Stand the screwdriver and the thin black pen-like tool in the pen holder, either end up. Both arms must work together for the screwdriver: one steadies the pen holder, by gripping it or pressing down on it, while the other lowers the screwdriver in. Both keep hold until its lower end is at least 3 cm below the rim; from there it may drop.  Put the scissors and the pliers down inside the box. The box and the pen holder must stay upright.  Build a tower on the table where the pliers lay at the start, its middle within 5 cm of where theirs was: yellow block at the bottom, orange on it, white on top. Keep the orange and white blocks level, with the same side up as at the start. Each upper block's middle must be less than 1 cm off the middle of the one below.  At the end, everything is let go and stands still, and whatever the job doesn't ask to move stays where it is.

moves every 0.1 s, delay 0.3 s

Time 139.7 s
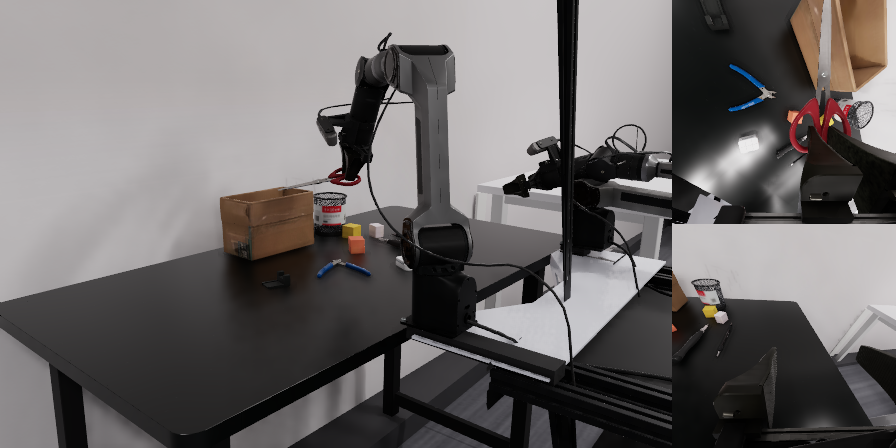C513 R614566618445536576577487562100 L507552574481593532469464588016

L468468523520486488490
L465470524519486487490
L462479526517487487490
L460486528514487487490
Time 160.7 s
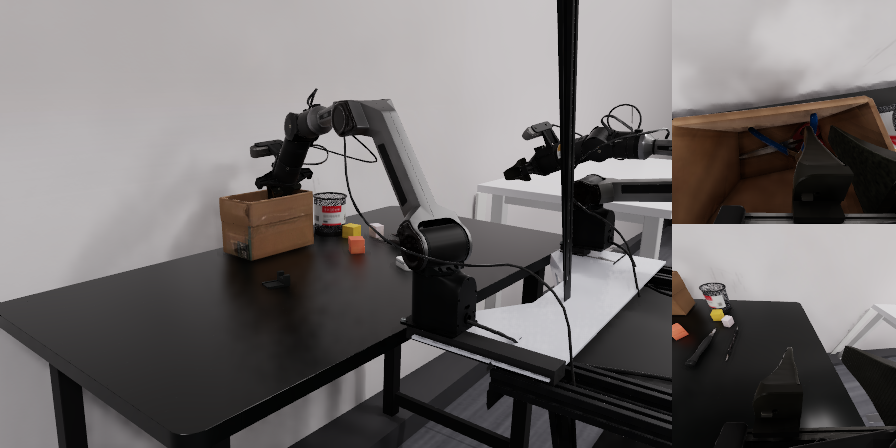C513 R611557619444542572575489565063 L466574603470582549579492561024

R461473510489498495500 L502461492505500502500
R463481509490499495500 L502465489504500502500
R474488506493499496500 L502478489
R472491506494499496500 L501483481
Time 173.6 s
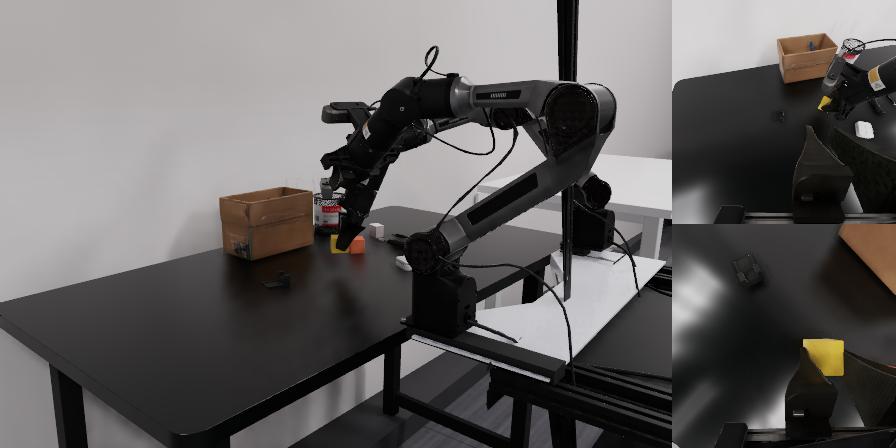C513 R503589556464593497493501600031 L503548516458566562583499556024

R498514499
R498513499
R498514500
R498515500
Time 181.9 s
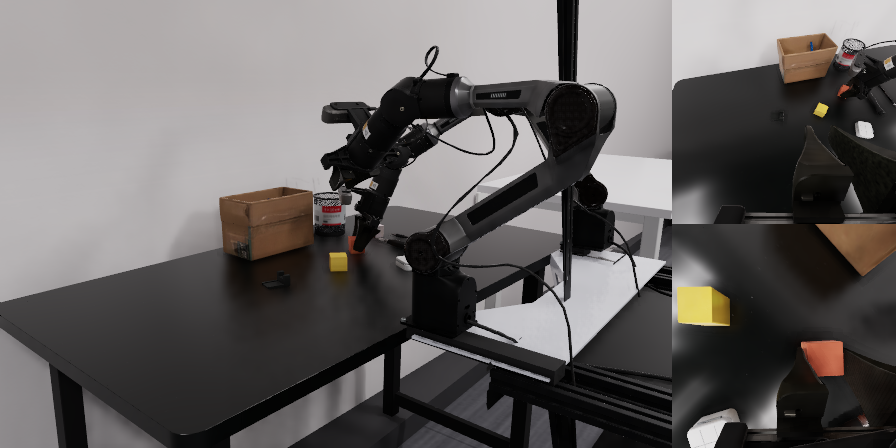C513 R513598589464593496490501600036 L503548516458566562583499556024

R499499499500500500469
R499496499
R500493499
R500482499
R501472500
R500460500
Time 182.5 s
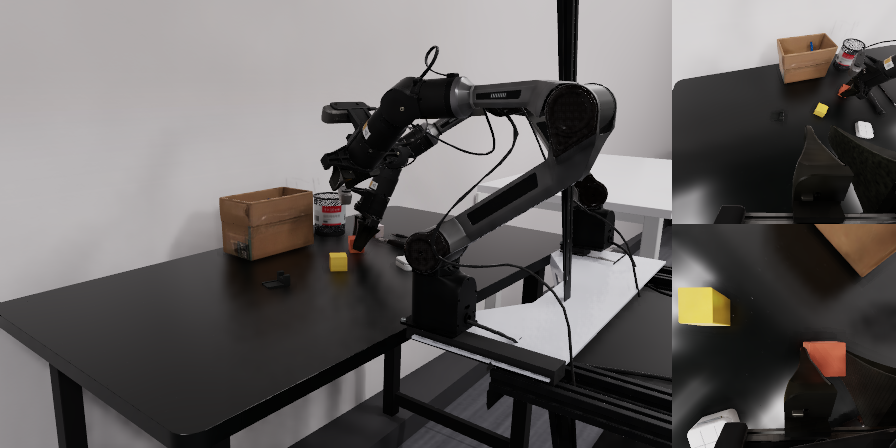C513 R513598589463593495490501599032 L503548516458566562583499556024

R500453500
R501460500
R502469500
R502482500
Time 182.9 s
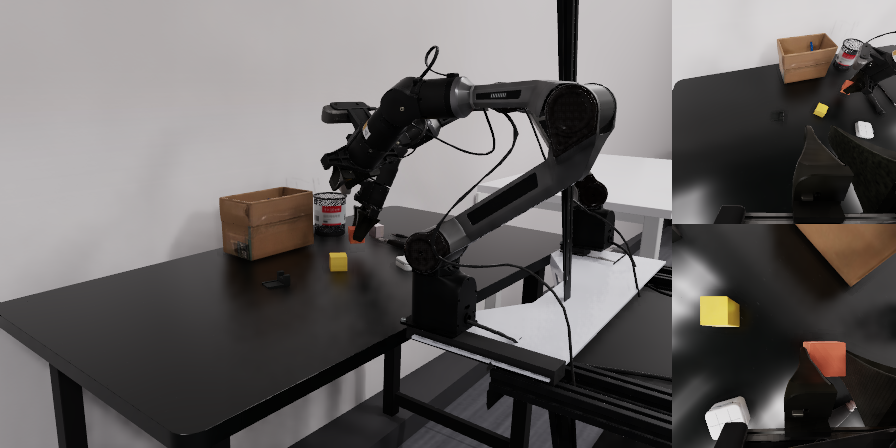C513 R513591589464593495489501599032 L503548516458566562583499556024

R502490500
R501493501
R501494501
R501494501
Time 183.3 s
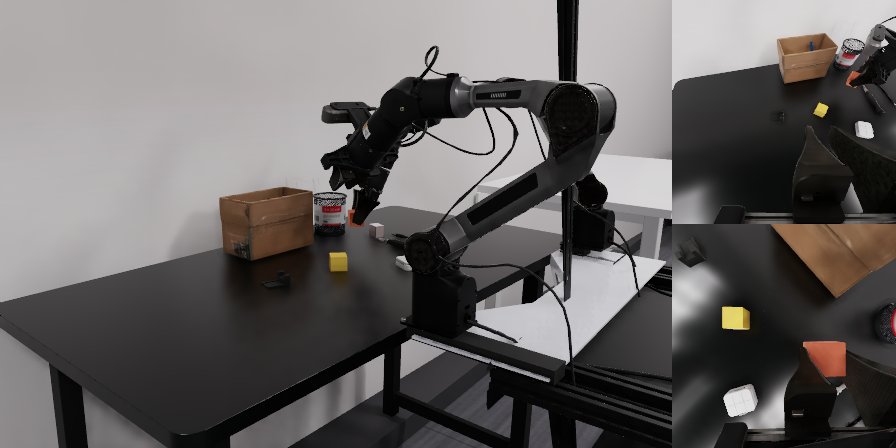C513 R513582589464593495489501599032 L503548516458566562583499556024

R500495500
R500496500
hold
hold
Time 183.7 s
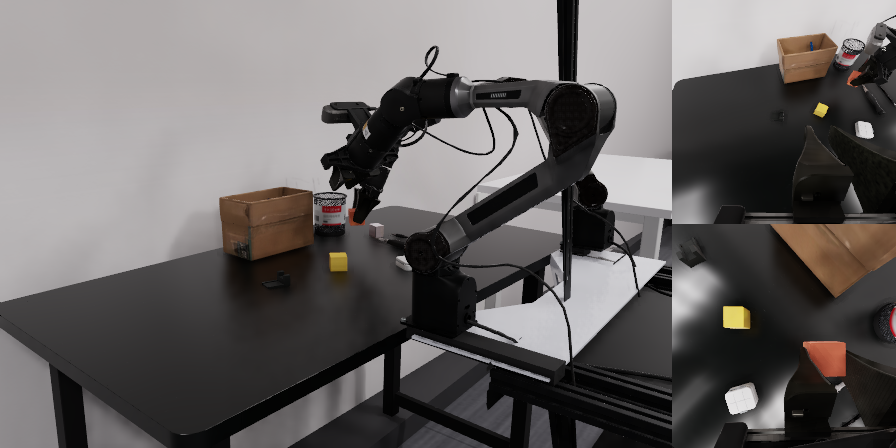C513 R513582589464593495489501599032 L503548516458566562583499556024

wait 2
R496500492
R493500485
R489502473
R487506464
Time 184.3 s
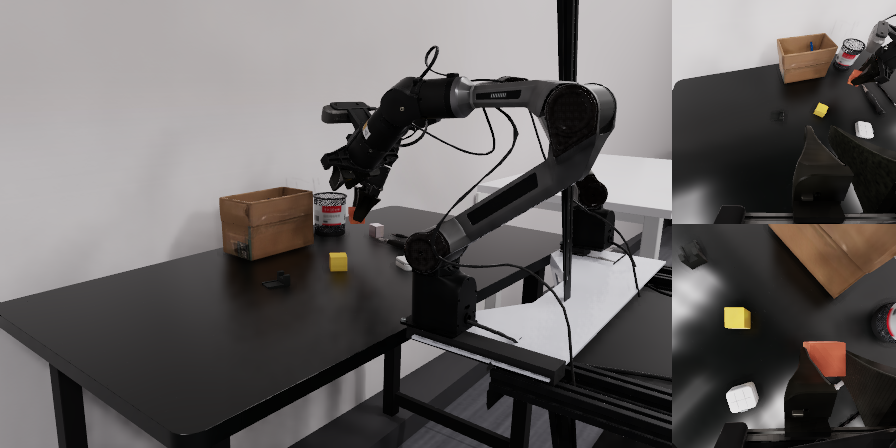C513 R513581589464593496490501599032 L503548516458566562583499556024

R487508462
R488508460
R489508460500502498490
R490508460
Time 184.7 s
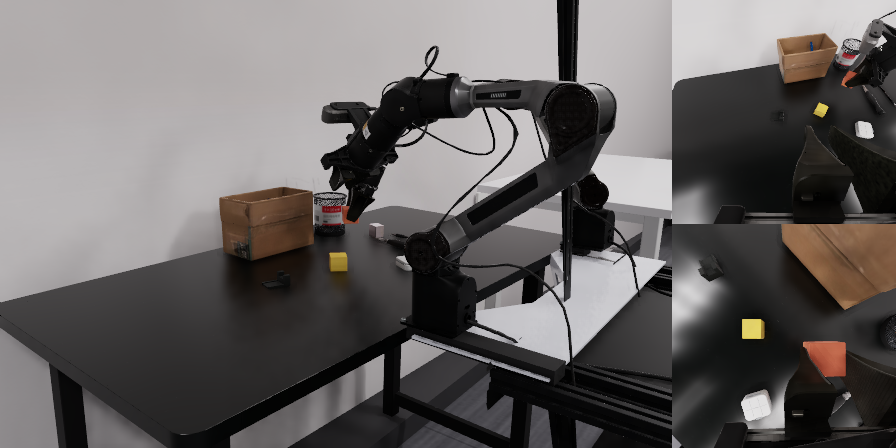C513 R508579580462592496489500599032 L503548516458566562583499556024

R494508474
R496509476500502499490
R497510476
R496510476
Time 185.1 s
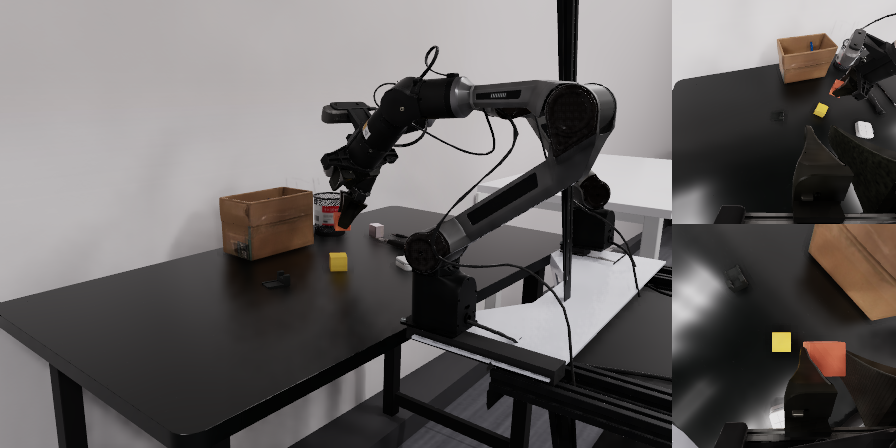C513 R504579566463593496490501600032 L503548516458566562583499556024

R498509483
R499514490
R500518494
R499519497500501499490
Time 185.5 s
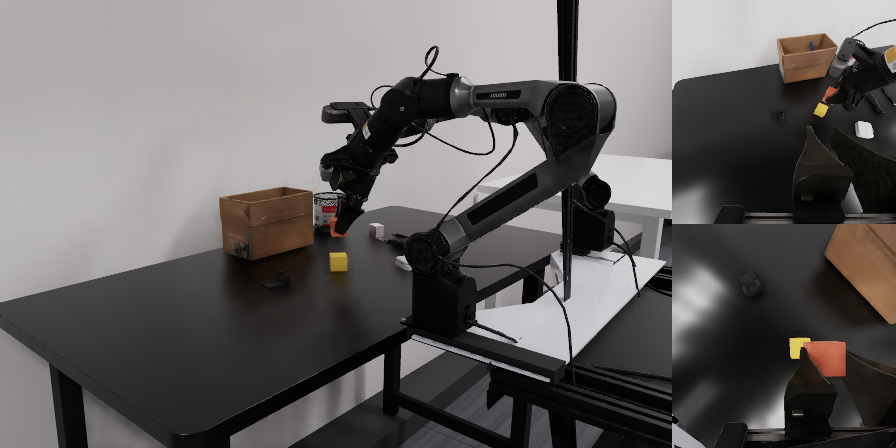C513 R502580558462592496491501600032 L503548516458566562583499556024

R498519498
R499518499
R500518500
R500518500
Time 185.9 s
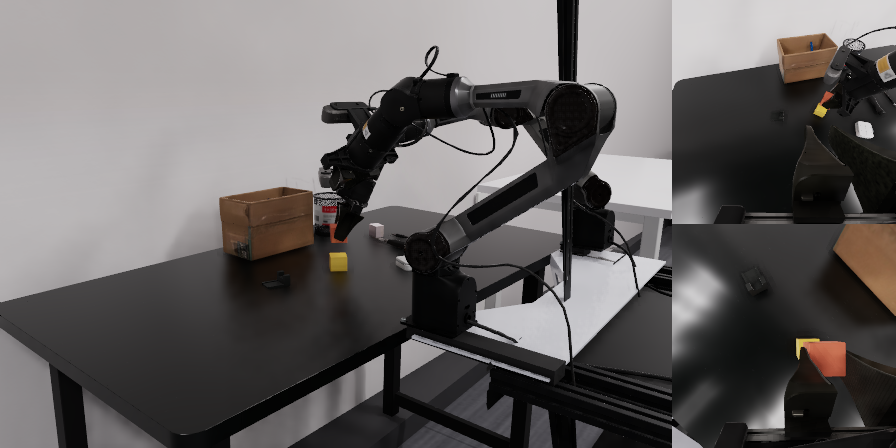C513 R502583556463593496492501600032 L503548516458566562583499556024

R500515500
R500515500
R500515500
R500513500
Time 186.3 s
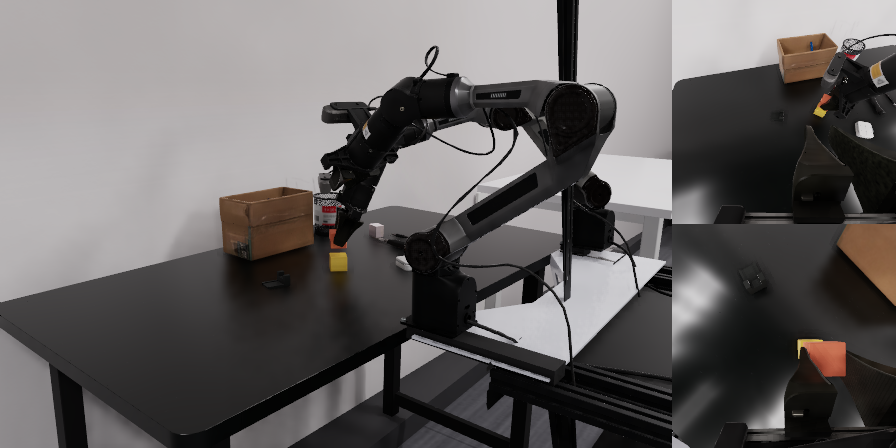C513 R502586556463593496493501600032 L503548516458566562583499556024

R501512500
R501510500
R501509500
R500509500
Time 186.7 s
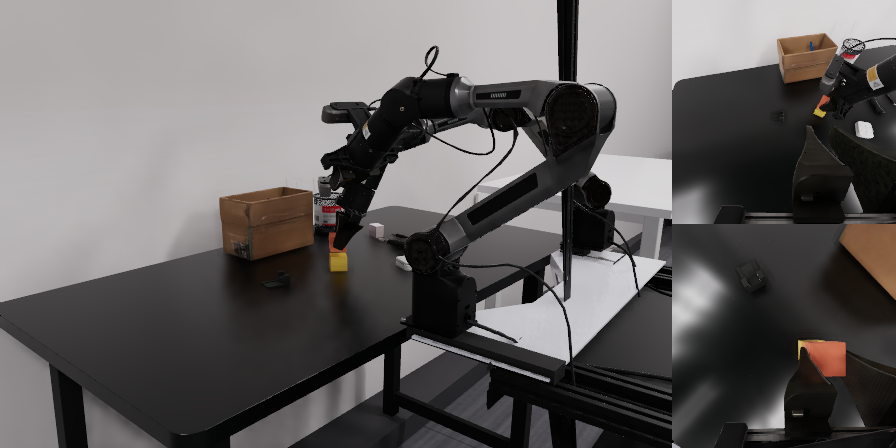C513 R502588556463593496493501600032 L503548516458566562583499556024

R501509500
R501507500
R501505500
hold
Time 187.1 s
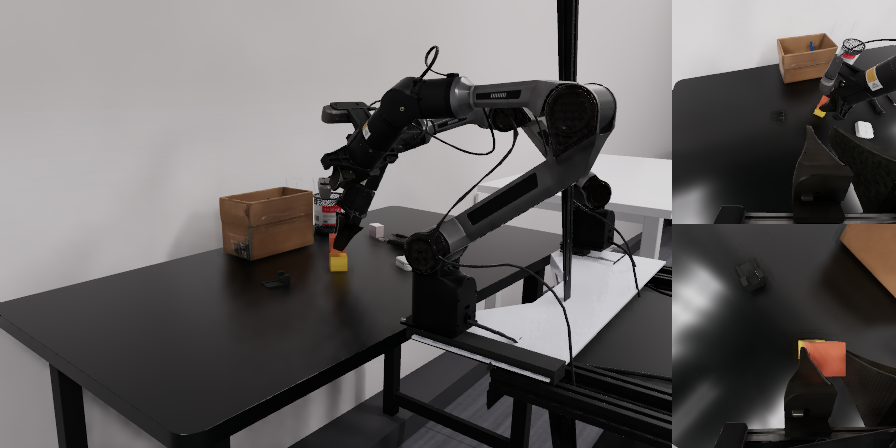C513 R502589556463593496493501600032 L503548516458566562583499556024

hold
hold
hold
R500500500500500500522
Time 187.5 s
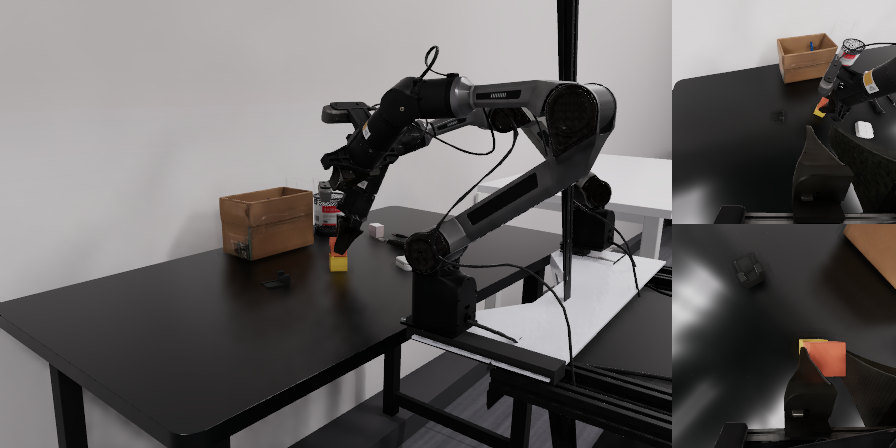C513 R502590556463593496492501600032 L503548516458566562583499556024

R500500500500500500522
R500500500500500500517
hold
hold
hold
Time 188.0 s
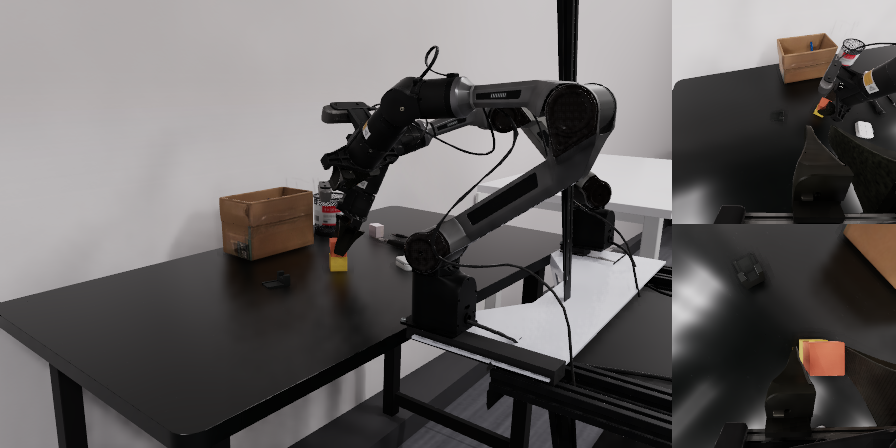C513 R502590556463593496492501600051 L503548516458566562583499556024

hold
R500495500
R501490500
R503476502
R505463504
R506460517501498499510
R506464528501496499510
R505476527501496498500
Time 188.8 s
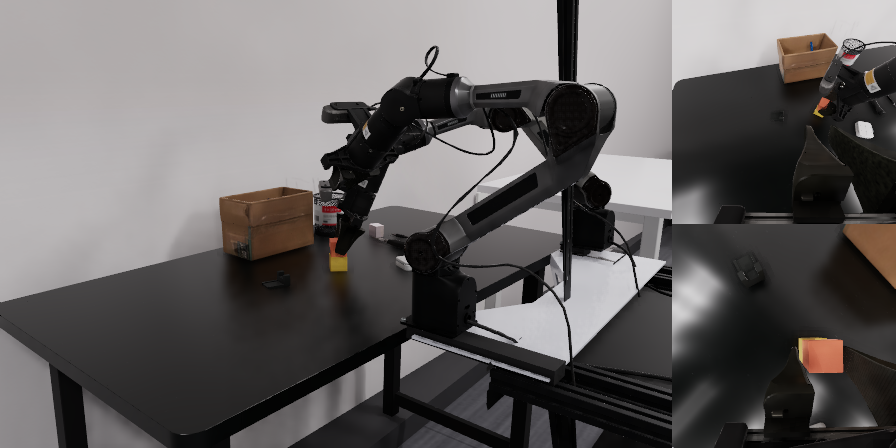C513 R503588556464593497493501600052 L503548516458566562583499556024

R506487532501496497500
R507493536501495497500
R508495541500493497500
R508496533500494497500
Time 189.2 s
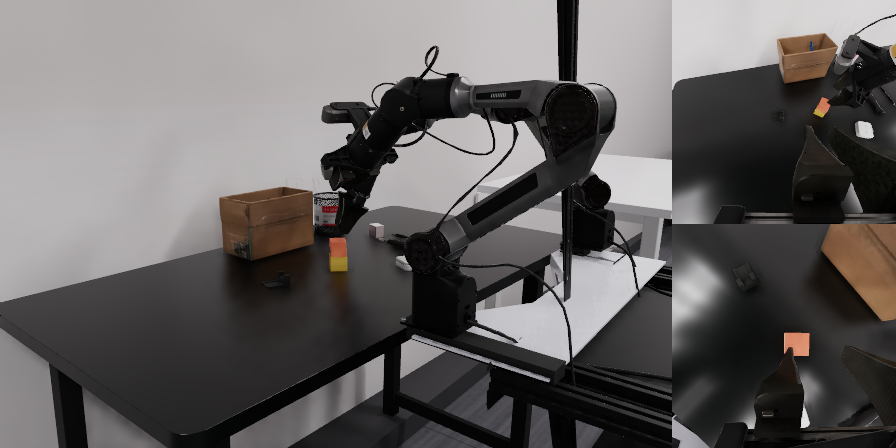C513 R504579563465594497489499599061 L503548516458566562583499556024

R510497533500494497500
R512496534500494497500
R513496539499493497500
R511495531499494498500
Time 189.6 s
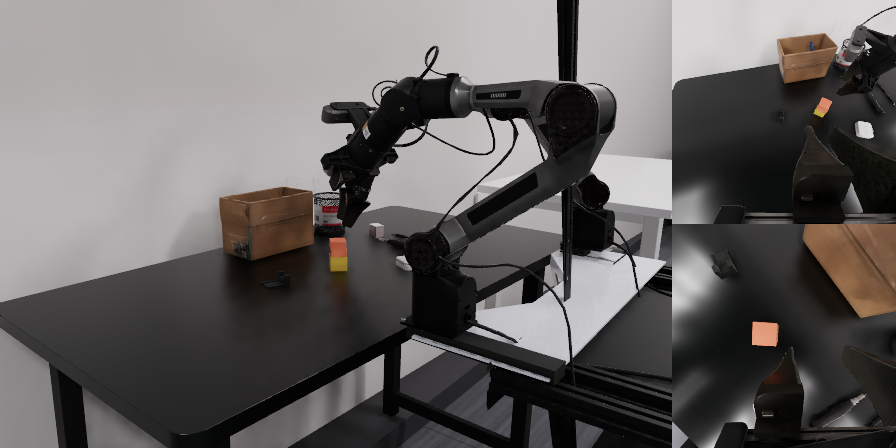C513 R506579576468595496483498599061 L503548516458566562583499556024

R512495531499494499500
R515495533499493499500
R517495538498492499500
R513494530499494499500
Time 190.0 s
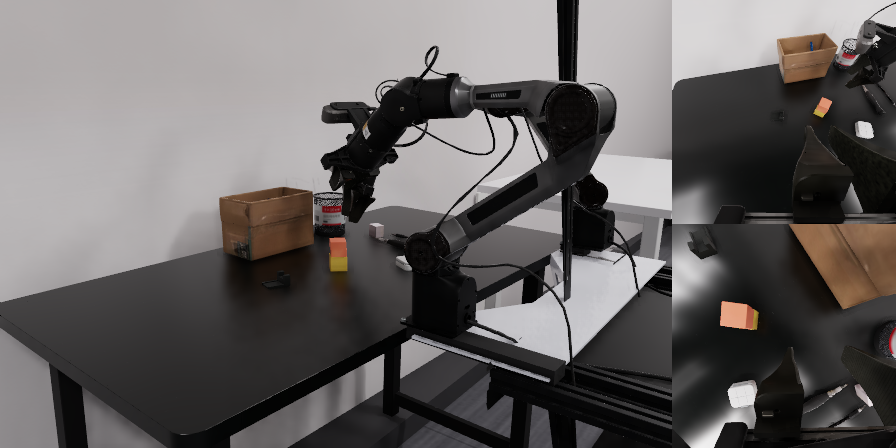C513 R509580586471595495478499597061 L503548516458566562583499556024

R515494529498493500500
R517494530498492500500
R520494536498491501500
R516494528498494501500
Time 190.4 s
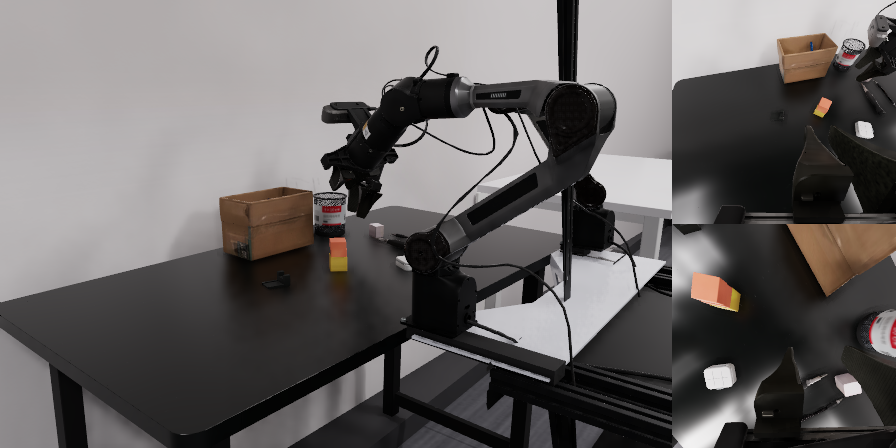C513 R514580598472596492471499596061 L503548516458566562583499556024

R517493527498494501500
R519492528498493502500
R523492533497491503500
R518492526498493502500
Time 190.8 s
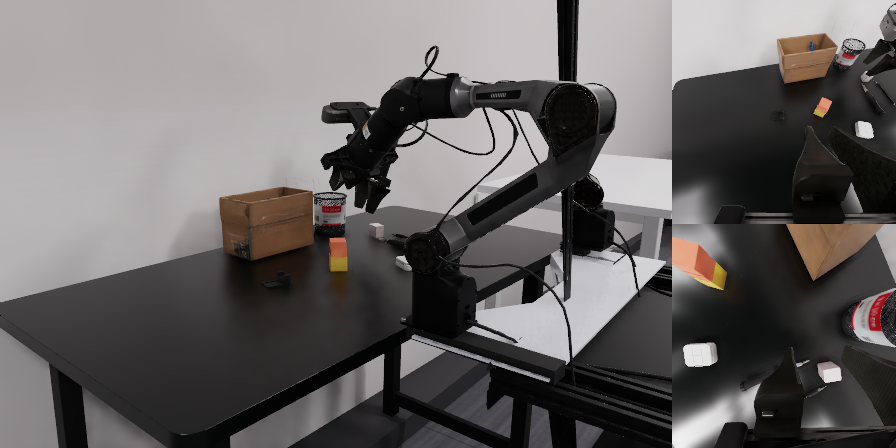C513 R519579608472595489465500594061 L503548516458566562583499556024

R517497523498493503500
R517500520498493503500
R516501519498493504500
R510505513498496503500
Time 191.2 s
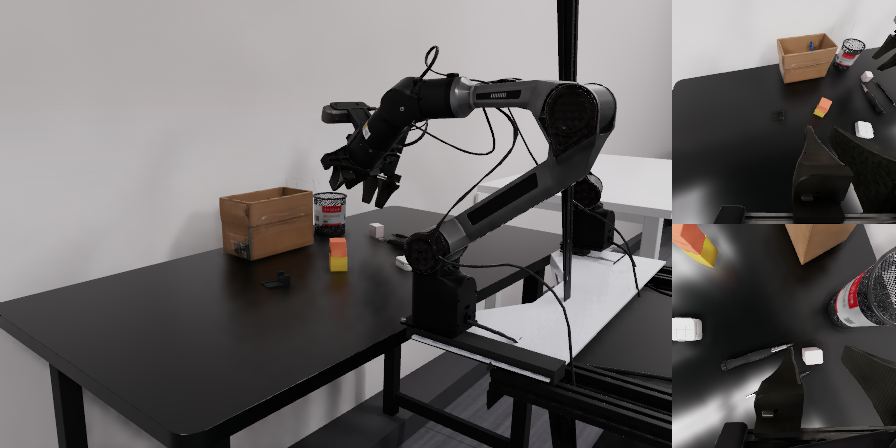C513 R524579619470594487458500591061 L503548516458566562583499556024

R503508506499497503500
R499508501499499502500
R498509500
R499509500
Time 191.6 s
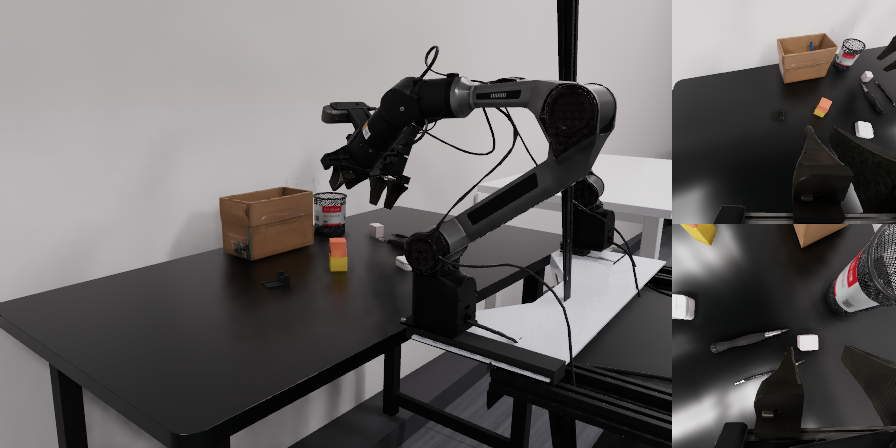C513 R529581624469594483453500588061 L503548516458566562583499556024

R499508500
R499507499
R499508499
R499508498
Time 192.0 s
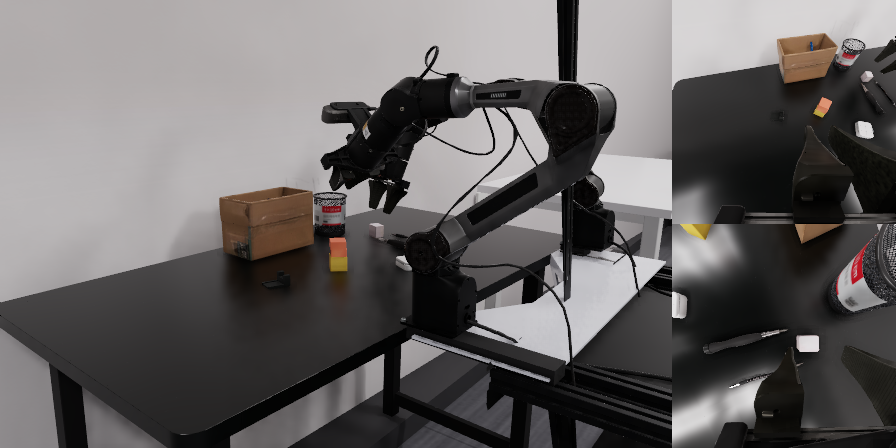C513 R529584625469594484453500588061 L503548516458566562583499556024

R499506498
R499503498
R499501498
R499500498
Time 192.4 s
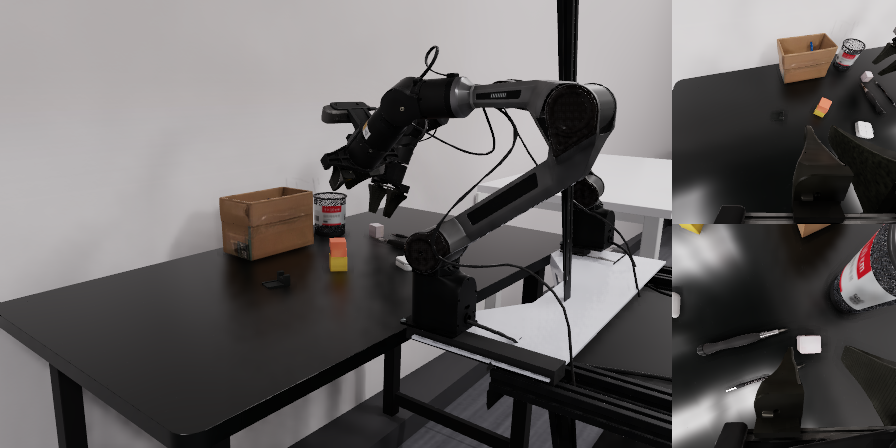C513 R529587625469594484453500588061 L503548516458566562583499556024

R499500497
R500500498
hold
hold
